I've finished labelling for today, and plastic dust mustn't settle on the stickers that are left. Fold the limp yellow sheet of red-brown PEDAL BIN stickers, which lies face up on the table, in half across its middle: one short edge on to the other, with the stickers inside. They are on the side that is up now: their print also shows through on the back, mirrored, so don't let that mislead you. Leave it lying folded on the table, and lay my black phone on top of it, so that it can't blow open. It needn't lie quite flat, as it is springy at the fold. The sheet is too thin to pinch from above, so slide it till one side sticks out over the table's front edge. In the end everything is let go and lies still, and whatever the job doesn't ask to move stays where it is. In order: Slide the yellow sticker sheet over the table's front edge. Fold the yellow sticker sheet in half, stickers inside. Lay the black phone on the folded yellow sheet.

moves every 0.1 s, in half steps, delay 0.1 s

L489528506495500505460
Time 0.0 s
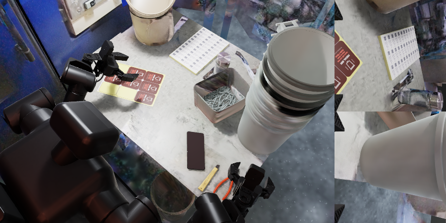C559 R582759339541559569586500449108e491751258 L465760464571558539546503411106e386756373

L478556511493498509460
L478550509493498507460
L478548509493498507460e470494510
L478550511493498509463e467492515
L474552512494498511473
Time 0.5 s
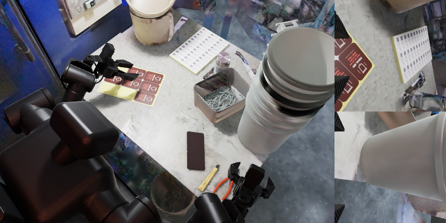C559 R582759339541559569586500449108e491751258 L461771466567564537547502412049e383755374

L487530504497500506486
L491524503497500504495
L489524504495500503500
L489526506495500503500e482494511
L491520507497500504500e480492511
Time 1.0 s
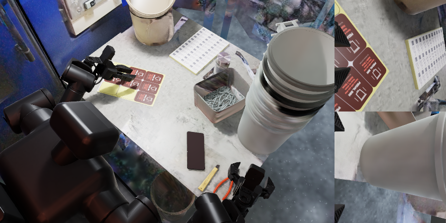C559 R582759339541559569586500449108e491751258 L458778467565568535547500412035e380754376

L489518504
L494516501497500504500
L494516501
L494514501
L496512501498500502500
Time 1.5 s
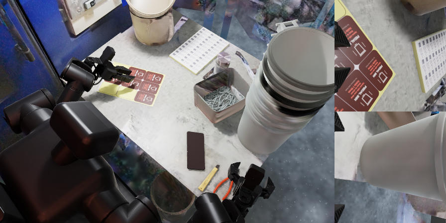C559 R582759339541559569586500449108e491751258 L457781468563570534547500412035e378753377

L496510501e489494508
L498504502e489496508
L496502499
hold
hold
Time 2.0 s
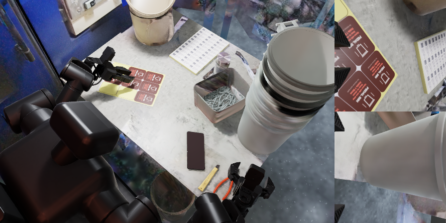C559 R582759339541559569586500449108e491751258 L456782468563570534548499412035e377753378

hold
L500512500
L500520500
L500524498
L500518498
L500514498
L500514500
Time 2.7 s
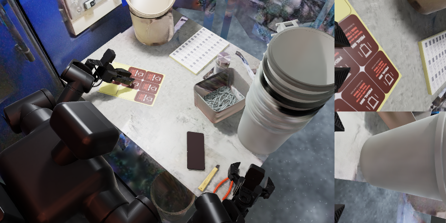C559 R582759339541559569586500449108e491751258 L456786468562571534547500412035e377753377

L500512500e490496500
L500514500e488496502
L498514500
L500510498
L498508498
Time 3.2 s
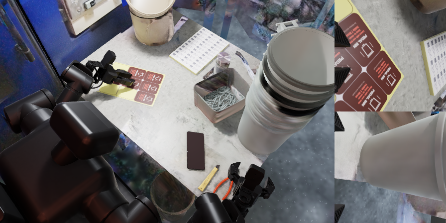C559 R582759339541559569586500449108e491751258 L456788469563570534547500412035e375753376

L498508498
L498508498
L498508498
L498508498
L498506498
L498506498
L498506498
L498506498
L498506498
L498506498
L498506498
L498506498
L493508495
L485512492
L476512486
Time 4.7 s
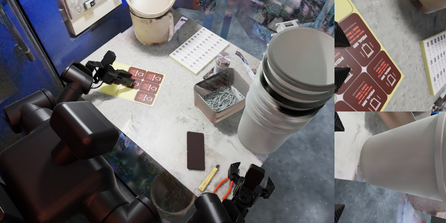C559 R582759339541559569586500449108e491751258 L456788468563569534547500412035e374753375

L470512483
L465512480
L463512480
L459512477e463490478
L459512477e461490478
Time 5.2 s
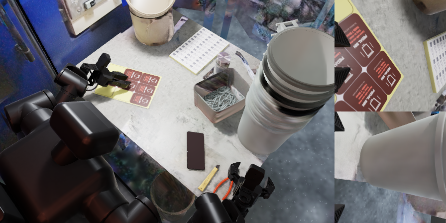C559 R582759339541559569586500449108e491751258 L450788464564569534547500412035e370752371

L455514479
L453512478
L453512476
L453514474
L453514474
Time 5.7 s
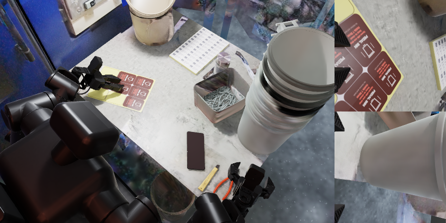C559 R582759339541559569586500449108e491751258 L440788459564569534547500412035e362749364

L453512474e462482472
L455512477e461480476
L453514478
L456512481
L457514479
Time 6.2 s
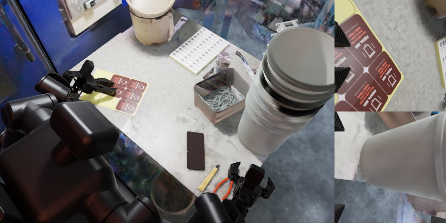C559 R582759339541559569586500449108e491751258 L432788455564569534547500412035e356746358

L461512480
L462512482e471480481
L466514483e468478485
L468514485
L477500490
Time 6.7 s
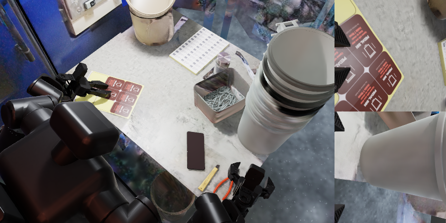C559 R582759339541559569586500449108e491751258 L427788451564569534547500412035e351743354

L483484495
L485464496
L488446496e477482505
L496458501e481484505
L497482504
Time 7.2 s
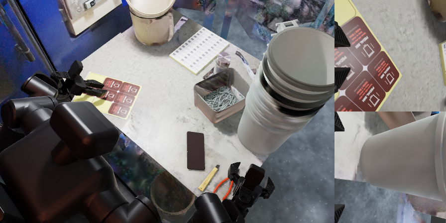C559 R582759339541559569586500449108e491751258 L423782450562571533548499412035e348741354

L502492502
L502492502
L502492502
L502492502
L502494502
L502496502
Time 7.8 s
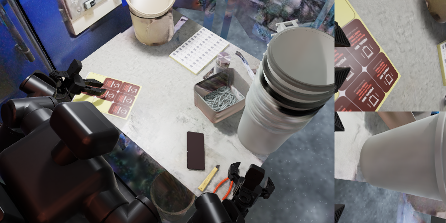C559 R582759339541559569586500449108e491751258 L423782450562571533548499412035e348741352

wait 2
L491494493498490488500
L482492485495480477500
L473496480492476472500
L473494482492476470500e515494431
L471496481492476470500e508486436
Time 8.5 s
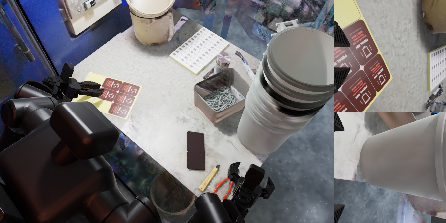C559 R582759339541559569586500449108e491751258 L420778446571558540558485420035e352741340

L465502480492476474500
L469502481492476474500
L471498481492476472500e458446457
L466506474490478474500e449436462
L468512473490480476500
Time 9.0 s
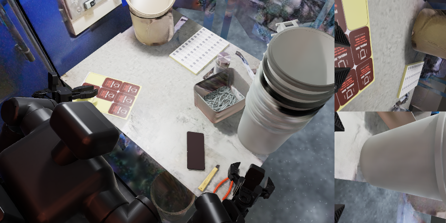C559 R582759339541559569586500449108e491751258 L413776442574541553567464435035e350733327

L470508473490478474500
L474506474490478472500e471448475
L472512471488478474500e473452480
L474512472488478474500
L476514472490478474500
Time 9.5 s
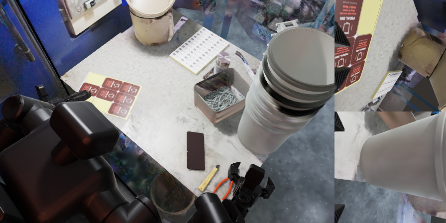C559 R582759339541559569586500449108e491751258 L406775438571526565566442452035e343722321

L478514472490478472500e490476488
L478516470490480472500e489478492
L480516471490480472500
L480514473490478472500
L480514473490478472500e497490493
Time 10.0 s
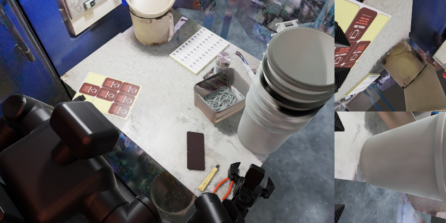C559 R582759339541559569586500449108e491751258 L400775433561513578556423469035e343718318

L480514471490480472500e496492497
L484514471490480472500
L482512473492478470500
L482512473492478470500e500500498
L485518477490480472500e499504504
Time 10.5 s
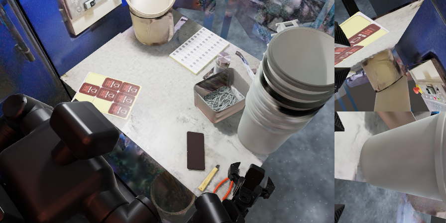C559 R582759339541559569586500449108e491751258 L393777427546503589538409484035e344718316

L491522480490480472500
L492530487492480470500
L493534493492478470500e515530510
L494538497492478472500e512532516
L501538496492480470500
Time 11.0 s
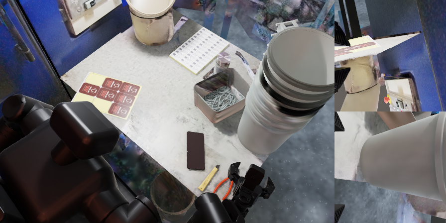C559 R582759339541559569586500449108e491751258 L389784425528500596515401496035e347722317

L501534506494484475500
L502528514495486479500e508530524
L508516530498492488500e494526540
L515508535
L511506532
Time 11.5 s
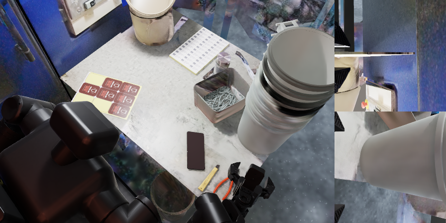C559 R582759339541559569586500449108e491751258 L390789431518500598500400500035e348729324

L503506517
L504502515e479506541
L503504517e472506550
L514498516
L509502509
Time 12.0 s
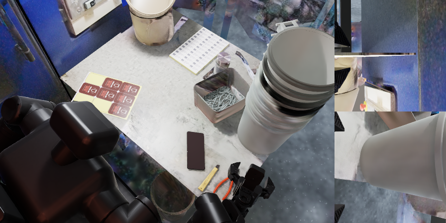C559 R582759339541559569586500449108e491751258 L390790435518500598500400500035e345731331

L506502511
L504502513e484504540
L502502512e481504546
L511500508
L508502501
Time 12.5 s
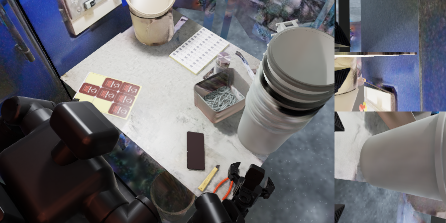C559 R582759339541559569586500449108e491751258 L391790438518500598500400500035e343732336

L504502499
L502502498
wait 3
L502502498500500500466
L500502498500498500466
L500500500500498500476
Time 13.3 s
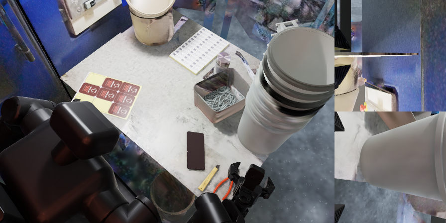C559 R582759339541559569586500449108e491751258 L391790438517500598500400500005e343732337

L500500500500500500495
hold
hold
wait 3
L500484498506500515500
L502470498509500532500
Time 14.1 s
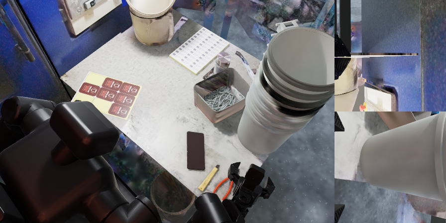C559 R582759339541559569586500449108e491751258 L391789438517499598505400498001e343732337

L507468497511500536500
L509466497513500534500
L511468496513500536500
L513470496511500536500e495508534
L517470497511500536500e499510534
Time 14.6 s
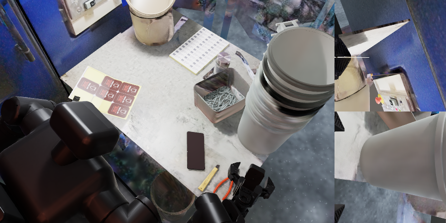C559 R582759339541559569586500449108e491751258 L393779437518494598539409487001e343733341

L521470497513500536500
L521474495513500536500
L525476498513500536500
L527478498511500536500e514506474
L527478498511500536500e514502448
